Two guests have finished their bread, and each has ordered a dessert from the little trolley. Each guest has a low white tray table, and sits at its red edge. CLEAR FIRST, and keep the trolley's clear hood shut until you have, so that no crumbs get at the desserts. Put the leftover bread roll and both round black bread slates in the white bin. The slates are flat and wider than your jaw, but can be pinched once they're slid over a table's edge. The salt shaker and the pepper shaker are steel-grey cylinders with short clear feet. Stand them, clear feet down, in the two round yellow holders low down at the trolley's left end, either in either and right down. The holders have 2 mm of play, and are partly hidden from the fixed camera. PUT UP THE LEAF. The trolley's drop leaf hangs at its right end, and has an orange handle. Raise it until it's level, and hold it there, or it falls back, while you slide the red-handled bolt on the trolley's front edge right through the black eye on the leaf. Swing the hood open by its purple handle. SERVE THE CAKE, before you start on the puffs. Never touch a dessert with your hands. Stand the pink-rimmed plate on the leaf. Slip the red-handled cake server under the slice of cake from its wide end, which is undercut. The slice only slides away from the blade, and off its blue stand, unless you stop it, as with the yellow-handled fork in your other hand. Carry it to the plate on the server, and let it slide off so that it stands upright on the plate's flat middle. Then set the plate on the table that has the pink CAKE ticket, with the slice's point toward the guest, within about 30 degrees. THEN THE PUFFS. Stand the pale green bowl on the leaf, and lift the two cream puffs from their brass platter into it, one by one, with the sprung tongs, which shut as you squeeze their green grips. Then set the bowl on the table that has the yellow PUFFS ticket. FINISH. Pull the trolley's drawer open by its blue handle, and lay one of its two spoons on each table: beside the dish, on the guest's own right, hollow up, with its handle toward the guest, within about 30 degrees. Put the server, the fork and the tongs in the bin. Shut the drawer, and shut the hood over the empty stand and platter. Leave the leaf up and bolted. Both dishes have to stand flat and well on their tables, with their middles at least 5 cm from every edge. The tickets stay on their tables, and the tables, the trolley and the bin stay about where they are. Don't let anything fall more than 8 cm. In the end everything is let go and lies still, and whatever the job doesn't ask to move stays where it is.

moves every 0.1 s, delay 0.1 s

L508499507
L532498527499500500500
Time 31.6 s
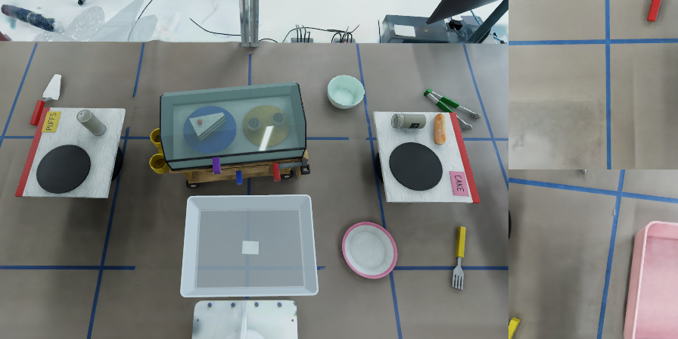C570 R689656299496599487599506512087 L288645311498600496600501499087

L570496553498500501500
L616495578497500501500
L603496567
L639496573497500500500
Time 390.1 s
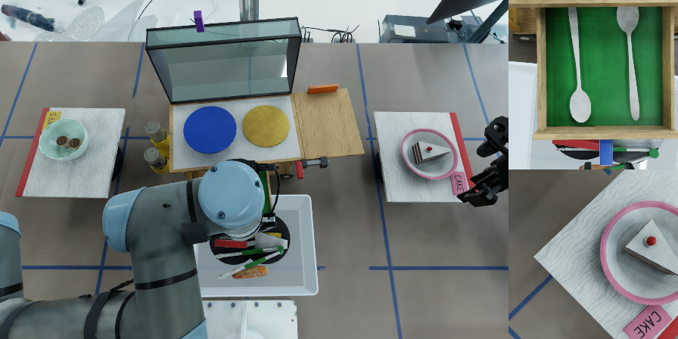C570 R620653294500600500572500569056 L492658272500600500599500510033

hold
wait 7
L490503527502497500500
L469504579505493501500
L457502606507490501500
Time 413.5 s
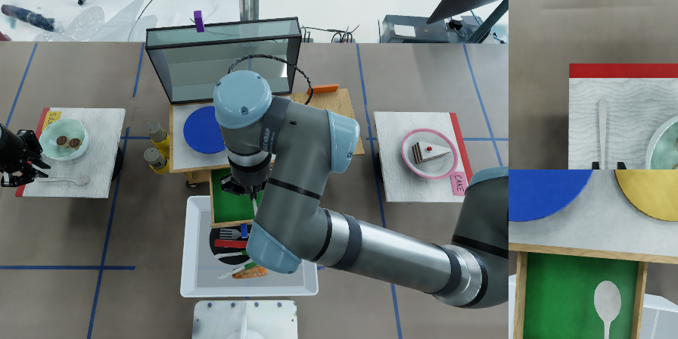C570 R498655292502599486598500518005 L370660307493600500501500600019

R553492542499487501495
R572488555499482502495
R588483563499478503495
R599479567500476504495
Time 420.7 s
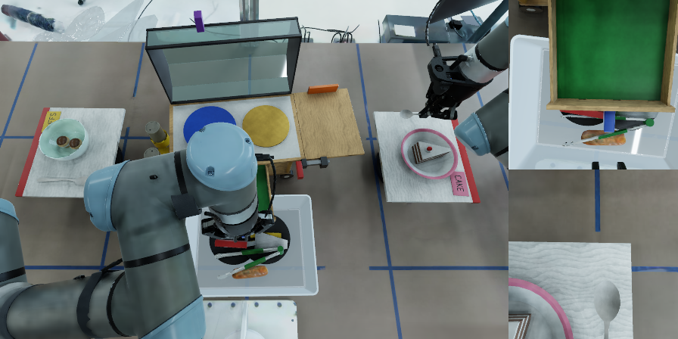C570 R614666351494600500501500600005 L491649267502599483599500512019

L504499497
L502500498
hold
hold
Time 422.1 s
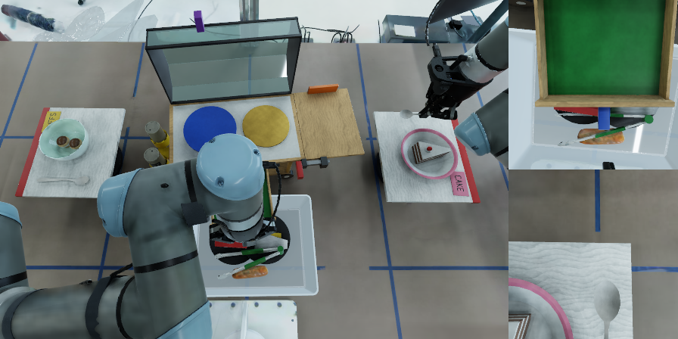C570 R614666351494600500501500600005 L493654265501598483599500511000

L500525497
L500525497
L500525498
L499526498
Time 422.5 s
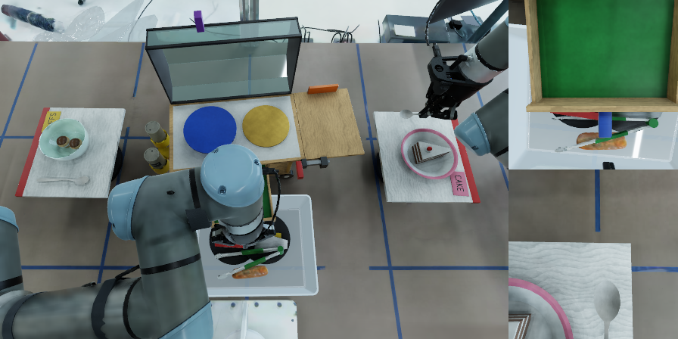C570 R614666351494600500501500600005 L493659264501598483599500511000

L499526498
L499525499
L499525500
L499520502
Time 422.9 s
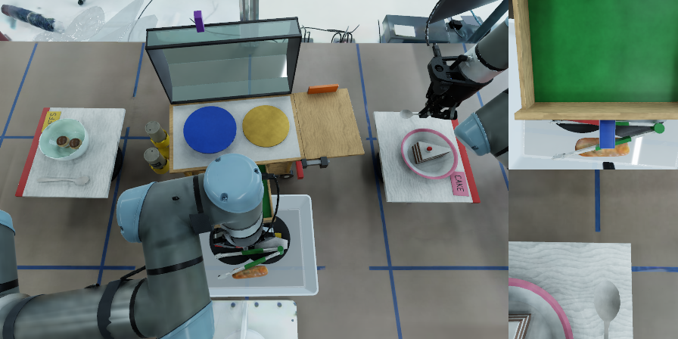C570 R614666351494600500501500600005 L493665264501598483599500511000

L499515504
L499510507
L498506509
L498503514
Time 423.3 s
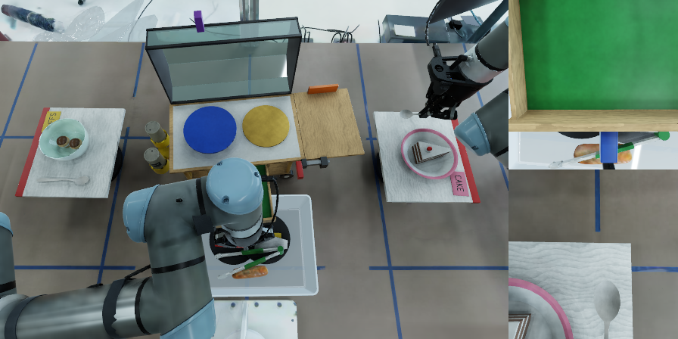C570 R614666351494600500501500600005 L493669264501598483599501511000

L497501519
L497500522
L497499525
L497499526
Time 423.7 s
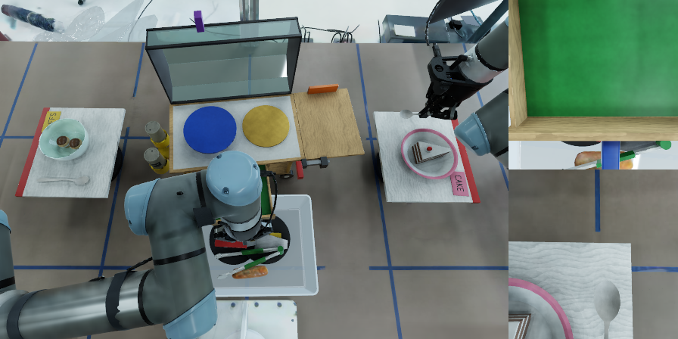C570 R614666351494600500501500600005 L492670269501598482599501511000

L497499526
L497499527
L497499527
L497499527
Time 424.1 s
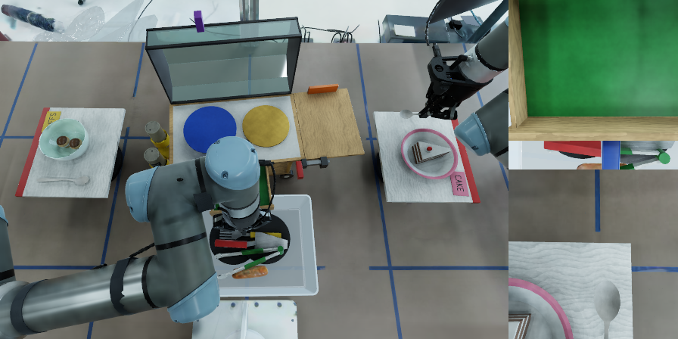C570 R614666351494600500501500600005 L492670274501598482599501511000

L497499527
L497499527
L497499526
L498499526
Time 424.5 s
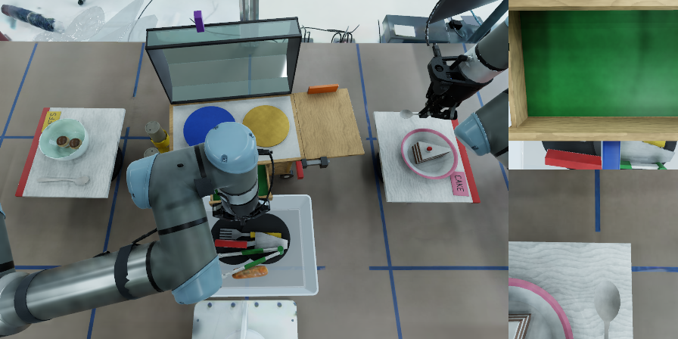C570 R614666351494600500501500600005 L491670280501598482599501511000

L498499526
L498499527
L497499527
L497499527
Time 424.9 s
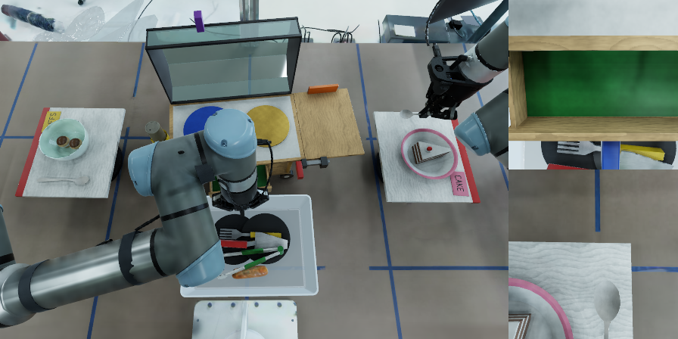C570 R614666351494600500501500600005 L491670285501598482599501511000

L497499527
R500506499 L497499526
R500512499 L497499526
R500518500 L497499525
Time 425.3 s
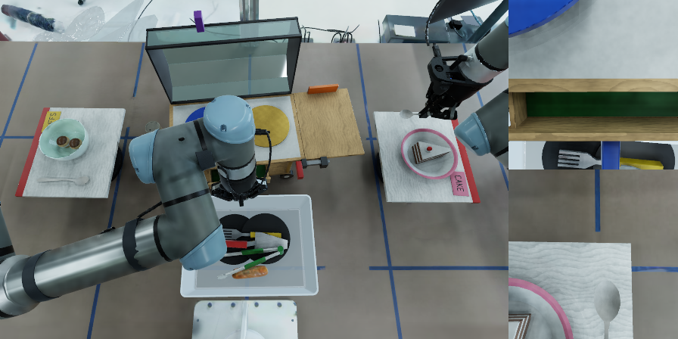C570 R614667351494600500501500600005 L490670291501598482599501511000

R500521500 L497499524
R500523500 L498499522
R500524500 L498498520
R500519500 L499498515
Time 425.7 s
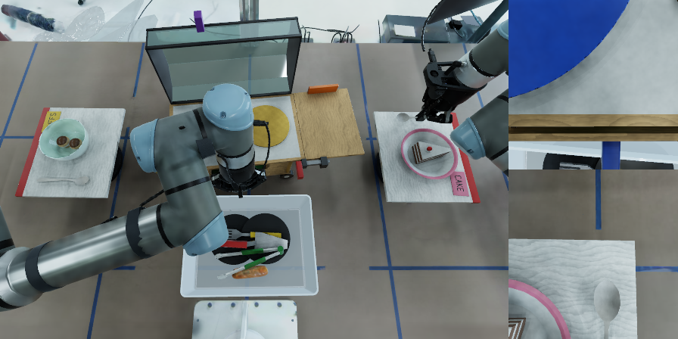C570 R614671351493600500501500600005 L489670297501598482599501511000

R500513500 L499498511
R500508500500501500514 L499499507
R500504500500501500514 L500499505
R500502500500500500514 L499499505
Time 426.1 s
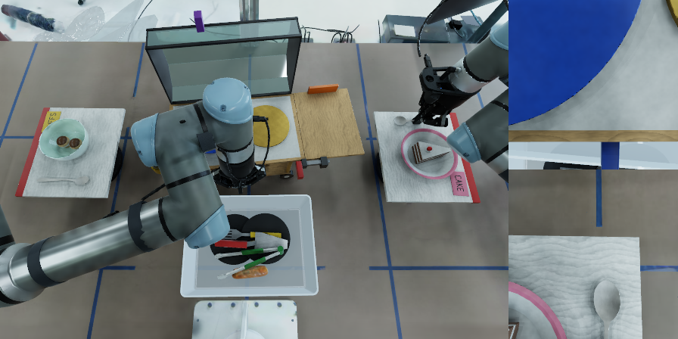C570 R614675351494600500501500600005 L489670299501598482599501511000

R500501500500500500514 L499499505
R500500500500500500507 L499499504
L499499503
L499499503
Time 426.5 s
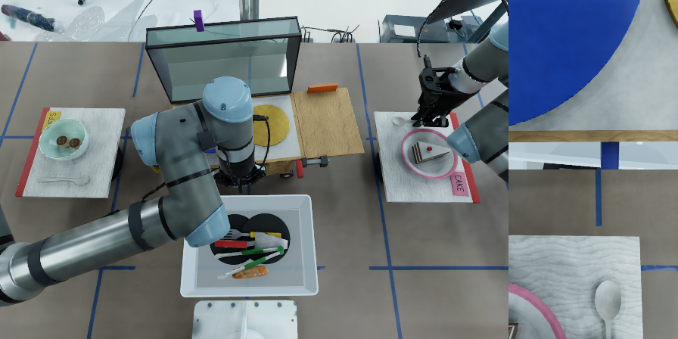C570 R614675351493600500501500600019 L489670299501598482599501511000

L499499503
L499499503
L499499503
L499499503
L499499503
R500494500 L499495500
R500488500 L499490498
R500483500 L499485496
R501479501 L500481495
R501477500 L501479493
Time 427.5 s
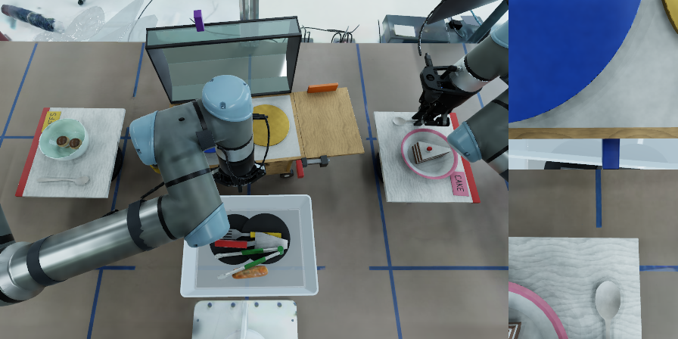C570 R614673351494600500501500600018 L489669299501598482599501511000

R501477500 L501478494
R500476500 L501478495
R500476500 L500477496
R500476501 L500477496
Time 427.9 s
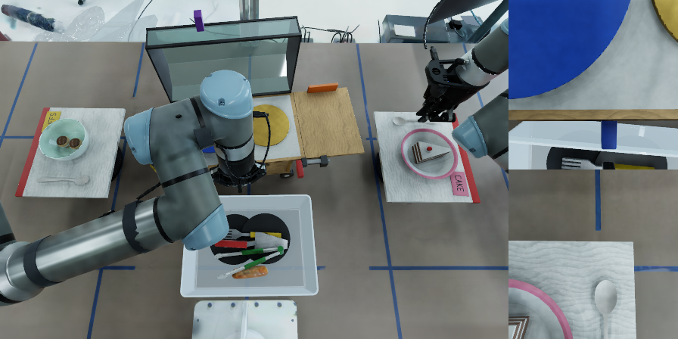C570 R614668351494600500501500600018 L489664298501598482599501511000

R500475501 L500477496
R500475501500500501540 L501477496
R499475501500500501540 L501477496
R499478501500500501540 L501482497
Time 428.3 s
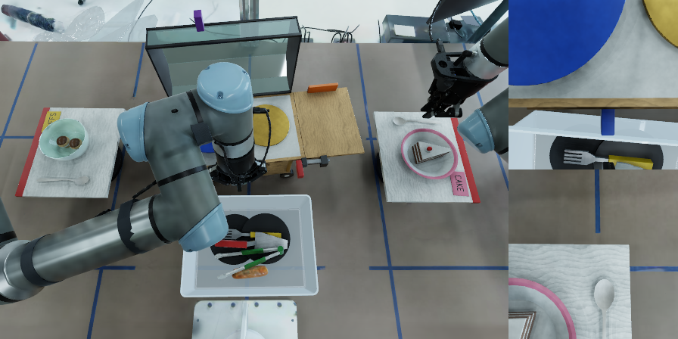C570 R614662351494600500502500600018 L489659297501598482599501511000

R499482501500500500540 L501487498
R500486501500500500540 L500492498
R500488501500500500540 L500495499
R500490501500500500529 L500497499
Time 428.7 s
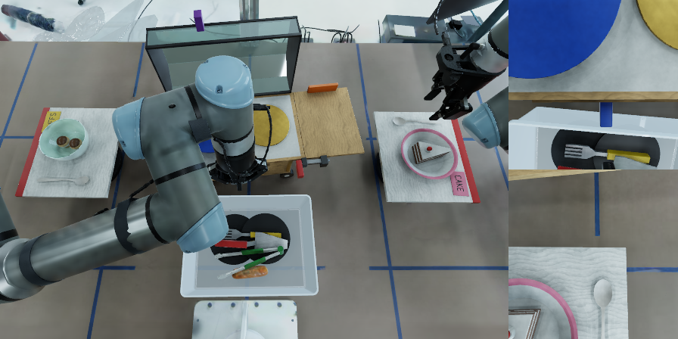C570 R614658351493600500502500600059 L489656296501598483599501511000

R500491501500500500529
R499493501500500500521
R499494501500500500508
R499494501
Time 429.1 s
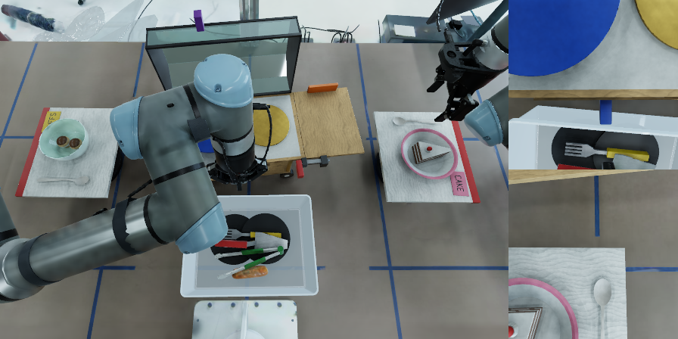C570 R615656351494600500502500600087 L489655296501598483599500511000

R499494501
R500494501
R500494501
R500494501
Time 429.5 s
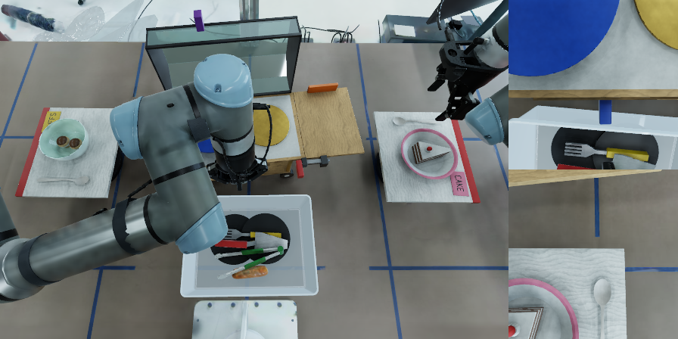C570 R614655351494600500502501600087 L490655296502598483599500511000

R500494501
R499494501
R499494501
R499494501
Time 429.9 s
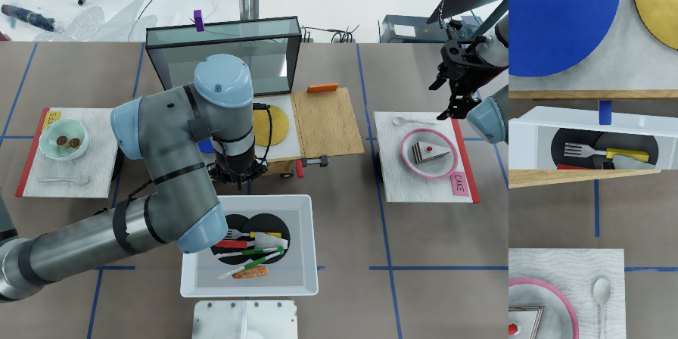C570 R615654351494600500502501600087 L490655296502598483599500511000

R499495501
R500495501
R500496501
R500497501
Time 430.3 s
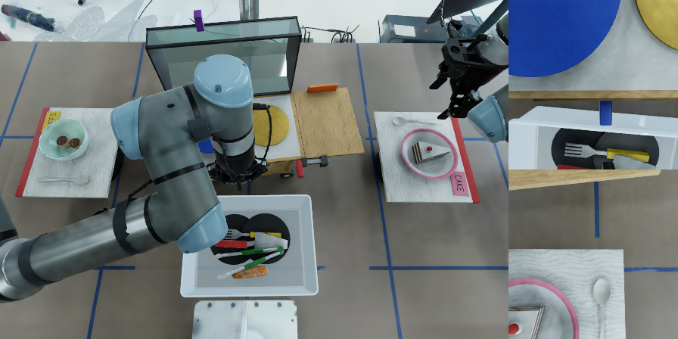C570 R614653351494600500502501600087 L489655296501598483599500511000

R499498501
R499498501
hold
hold
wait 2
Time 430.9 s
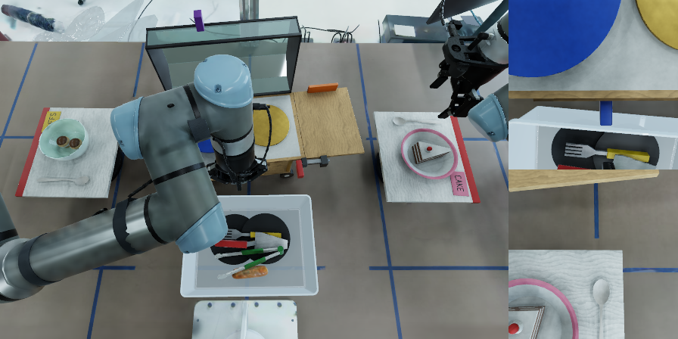C570 R614653351494600500502500600087 L489655296501598483599501511000

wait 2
L500493512501500500500
L497475546504500500500
L491447592508500500500
L491449588508500500500
L482420623511500500500
L484435596509500500500
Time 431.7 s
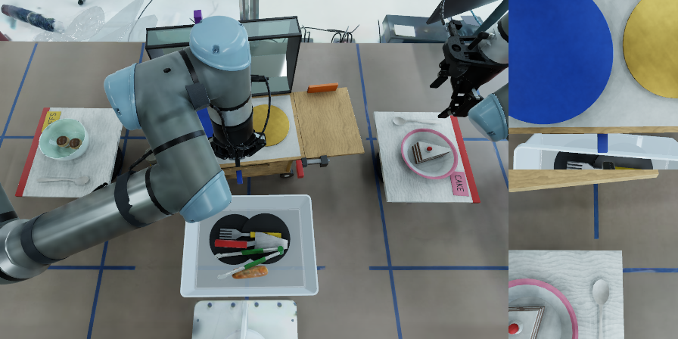C570 R614652351494600500502500600087 L488645314501599488599500510000

L473404624511500501500
L477422595509500501500
L465392616511500502500
L472414587509499501500
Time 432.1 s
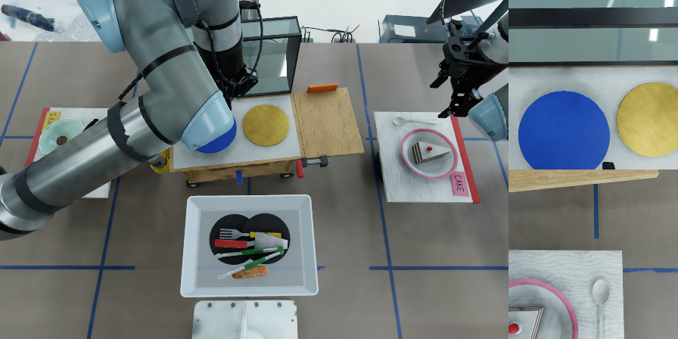C570 R614652351494600500502500600087 L483628338501600495599500510000

L462391598510499501500
L470416572508499501500
L466406573508499501500
L469418559507500501500
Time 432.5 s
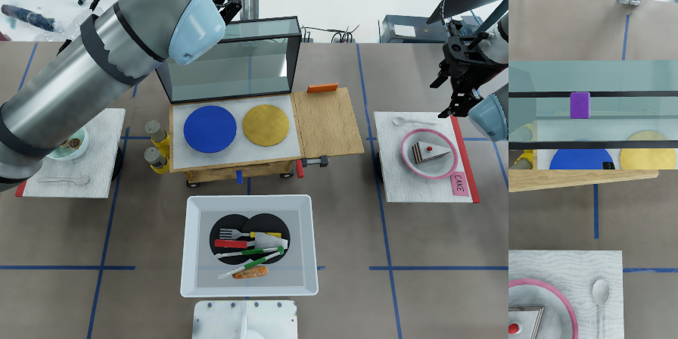C570 R614652351494600500502500600087 L475603361500600504599500511000

L477438543505500501500
L484458528504500501500
L491476516
L495487508
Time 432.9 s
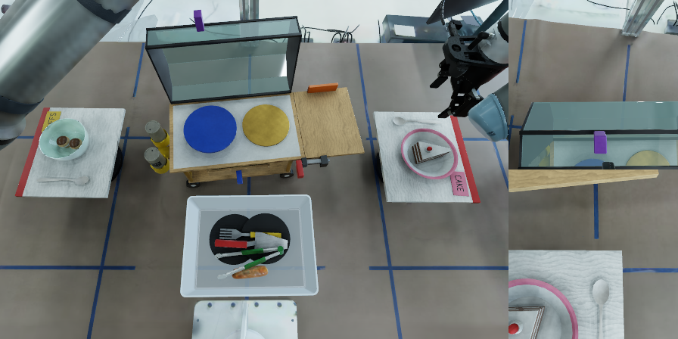C570 R614652351494600500502500600087 L470590371499600508599500511000

L497493505
L498496503
L499497502
hold
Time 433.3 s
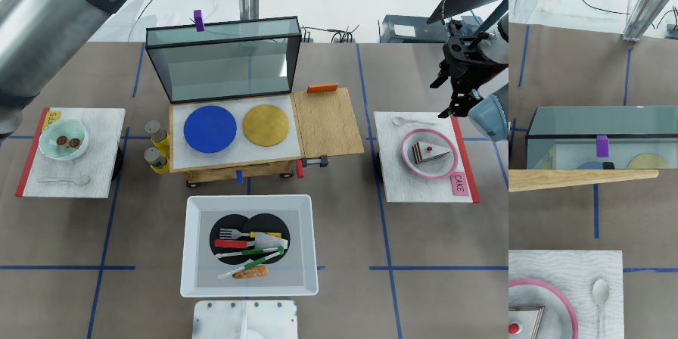C570 R614652351494600500502500600087 L469588372499600509599501511000

hold
hold
hold
hold
L500507500500500499540
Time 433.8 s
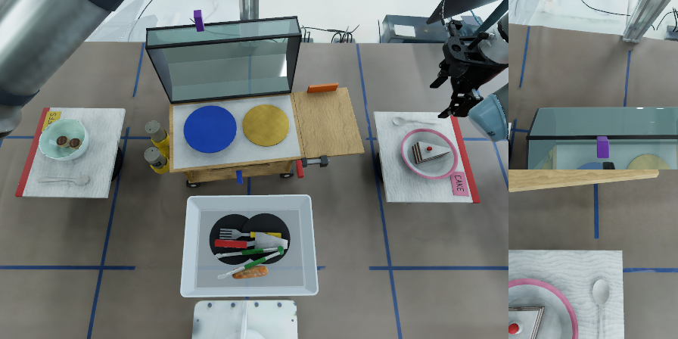C570 R614653351494600500502500600087 L469587372498600509599501511000

L500513500500500499540
L500519501500500499540
L500524501499500500540
L501526500499500500527
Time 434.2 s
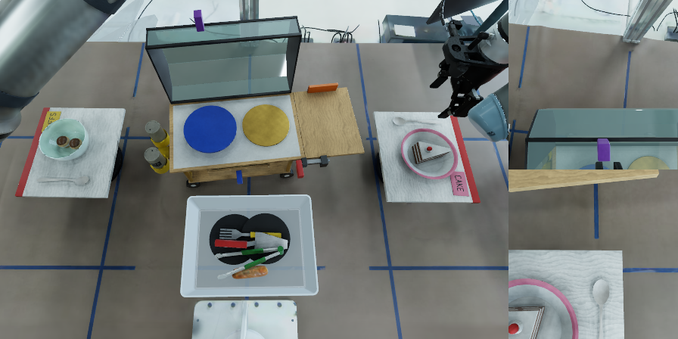C570 R614653351494600500502500600087 L469589373499600509599500511021

L501527501499500500512
L500528501
L500525501
L500525501
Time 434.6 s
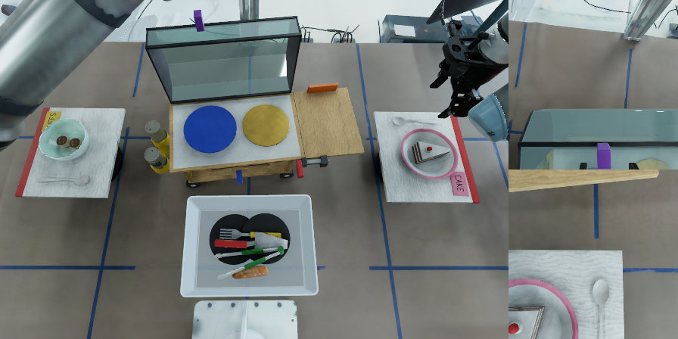C570 R614653351494600500502500600087 L469595373499600509599500511040

L500526501
L500527501
L500528501
L500528501
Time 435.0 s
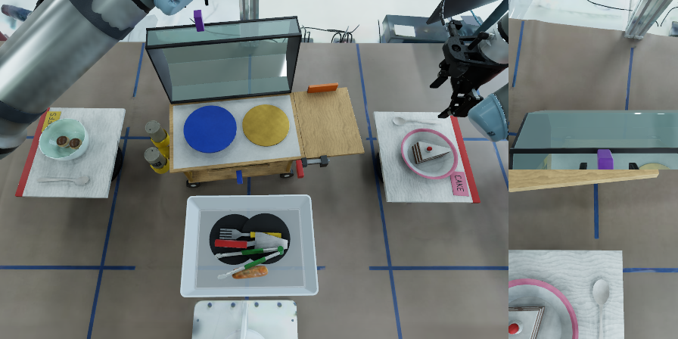C570 R614653351494600500502500600087 L469600374499600509599500511040

L500528501
L500528501
L500525501
L500519500
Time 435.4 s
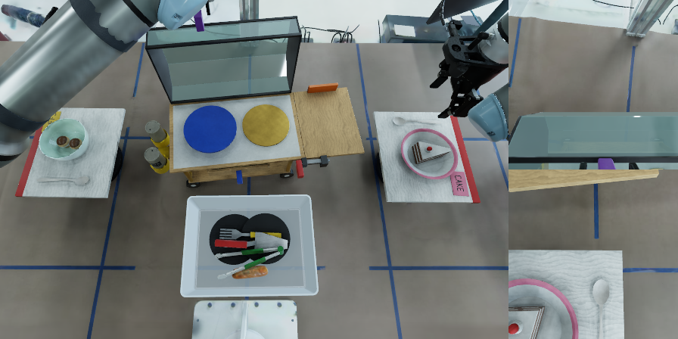C570 R614653351494600500502500600087 L469606374499600509599500511040

L500513500
L500509499500500500460
L500506499500500500460
L500505499500500500460
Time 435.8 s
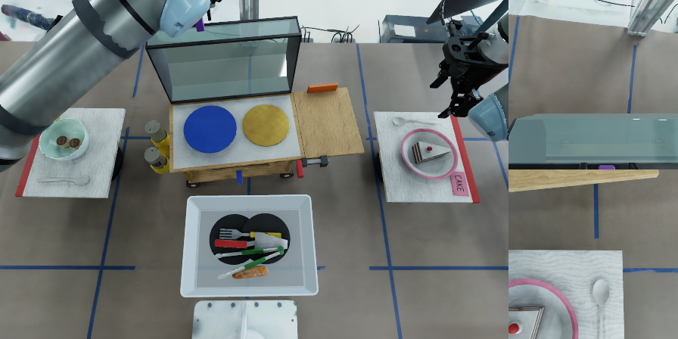C570 R614653351494600500502500600087 L469609375499600509599500511040

L501504499
L501503499500500500473
L501502499500500500483
L501502499500500500483
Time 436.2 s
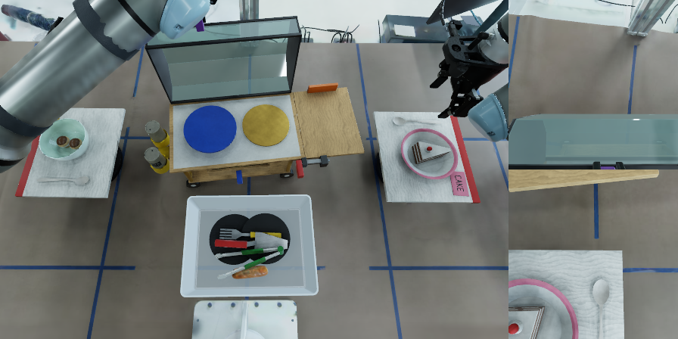C570 R614653351494600500502500600087 L469609375499600509599500511017

L501502499500501500483
L501502499
L501502499
L501502499
L501502499
L501501493
L502499487501500500490
L503498481502500501490
L503497477503500501490
L503497475503500501490
L503498474503500500490
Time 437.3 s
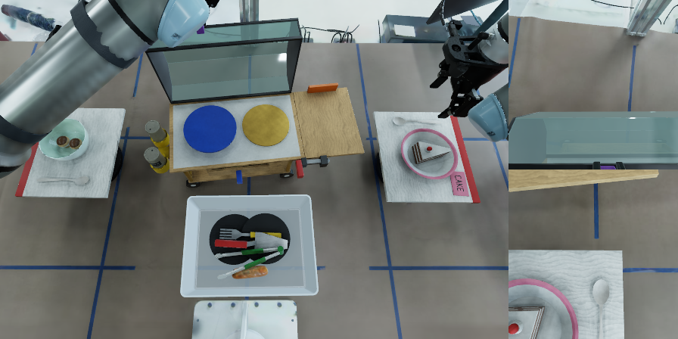C570 R614653351494600500502500600087 L469609371498599512599500511017

L504498474503500500490
L504499474503500500490
L504499474503500500490
L504500474504500501490
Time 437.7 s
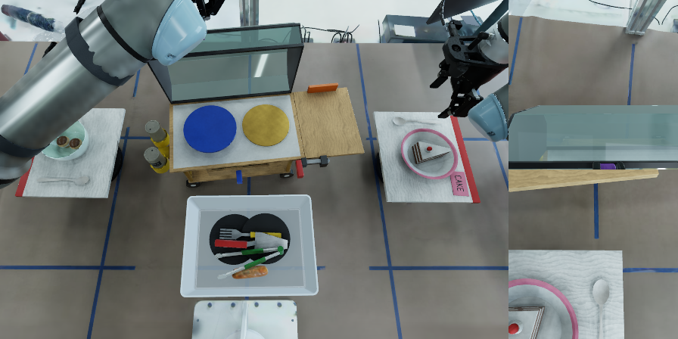C570 R614653351494600500502500600087 L470608366498599514599500511017

L504500473504500501490
L504501473504500501490
L504502473503500500490
L504502473503500500490
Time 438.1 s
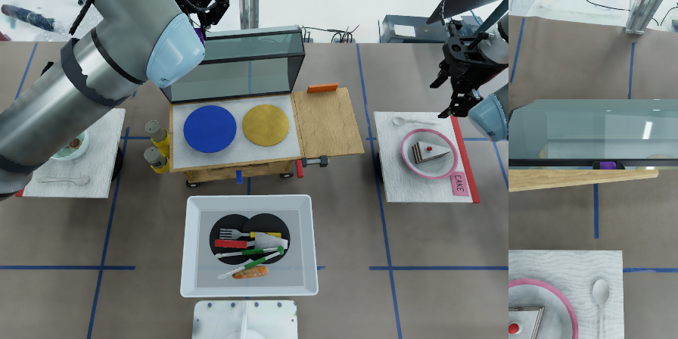C570 R614653351494600500502500600087 L471608360498598518599500511017

L504503474503500500490
L504503474503500500490
L504504474504500500490
L504504474504500500490
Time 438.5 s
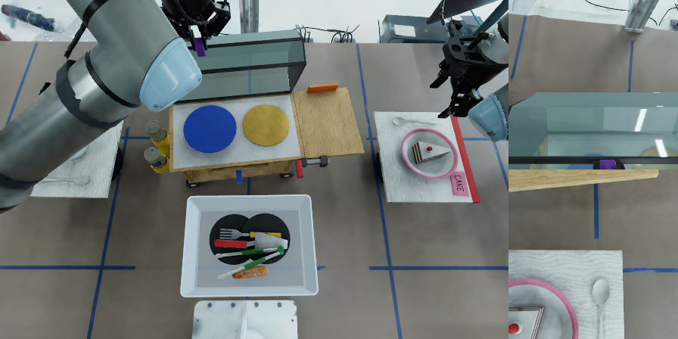C570 R614653351494600500502500600087 L471608354497598521599500511017

L504505474504500501490
L504506474504500501490
L504506474503500501490
L504507474503500500490
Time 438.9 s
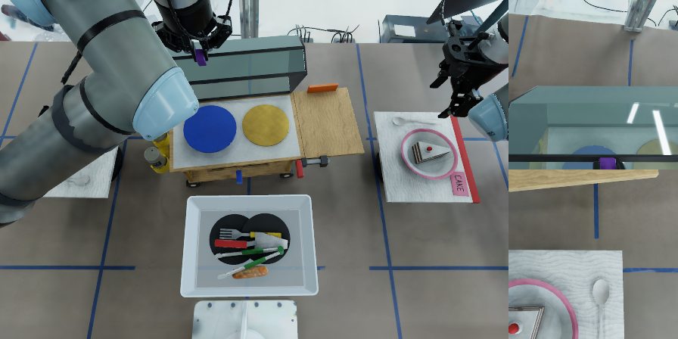C570 R614653351494600500502500600087 L472609348497597525599500512017

L504507475503500500490
L504508475504501500490
L504508475504501500490
L504509476504501500490
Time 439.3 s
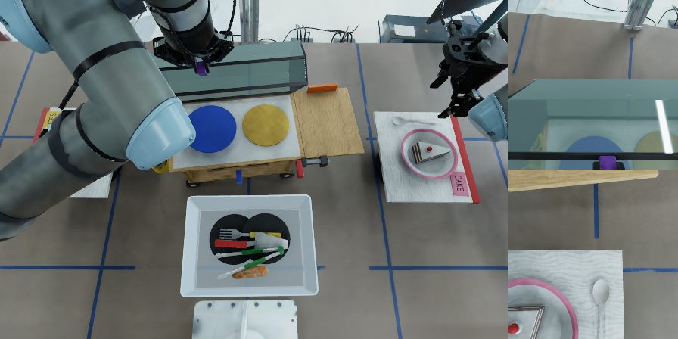C570 R614653351494600500502500600087 L472611343497596528599500512017

L504509476504500500490
L504510476504500500490
L503511477504500500490
L503511477504500500490
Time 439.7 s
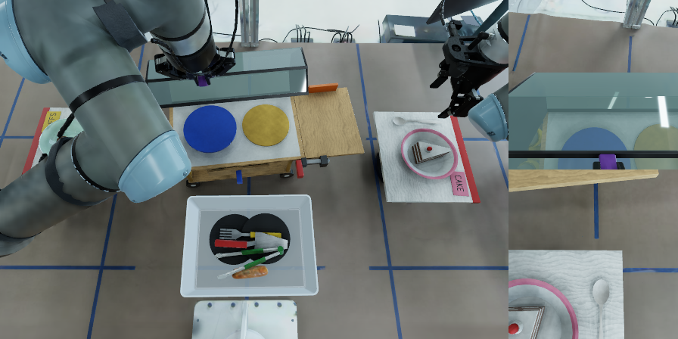C570 R614653351494600500502500600087 L473613337496595531599500511017

L503508482
L503509483
L503509483503500501490
L503510481503500501490
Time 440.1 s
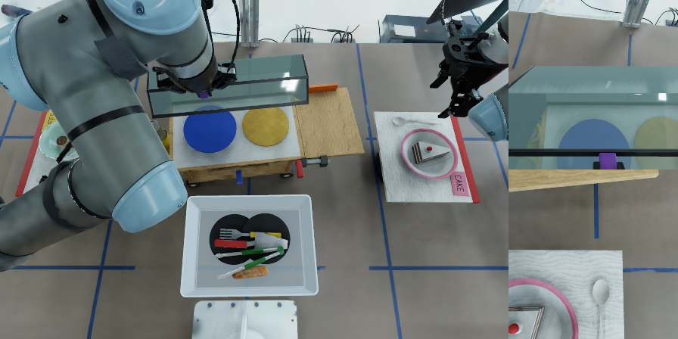C570 R614653351494600500502500600087 L474615333496594534599500511017

L503512480504500501490
L503513480504500500490
L503513480504500500490
L503510485
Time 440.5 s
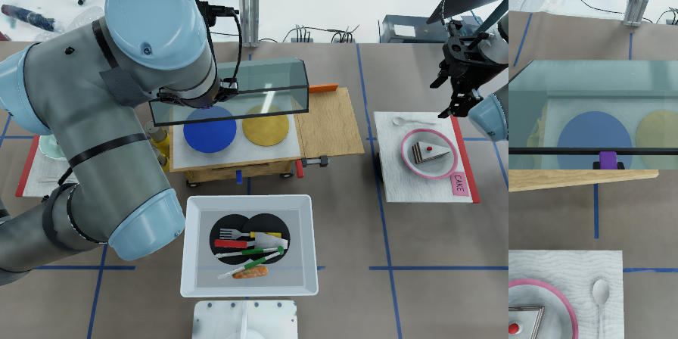C570 R614653351494600500502500600087 L474618328495593537599500512017

L503510485
L503511485503501500490
L503512484503501500490
L503514483504501500490
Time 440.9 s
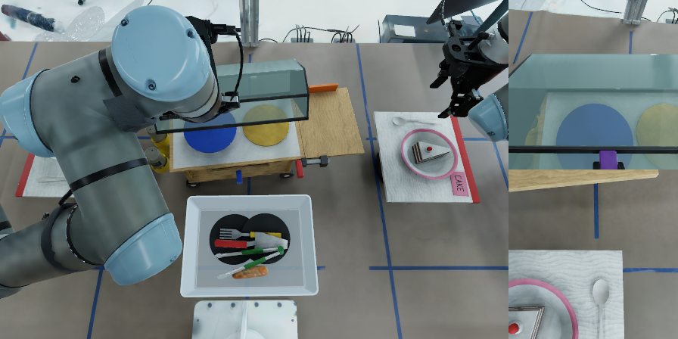C570 R614653351494600500502500600087 L475622324495592539599500512017

L503515483504500500490
L503516483504500500490
L503512487503500500490
L503512487503500500490
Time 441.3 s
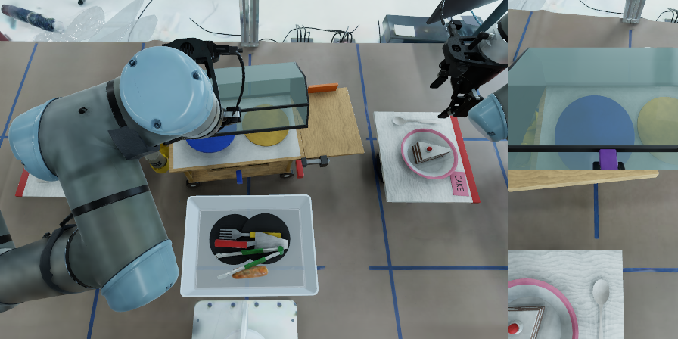C570 R614653351494600500502500600087 L475626320495590542599500511017

L503513487503500500490
L503514486504500500490
L502511489503500500490
L502512489503500500490
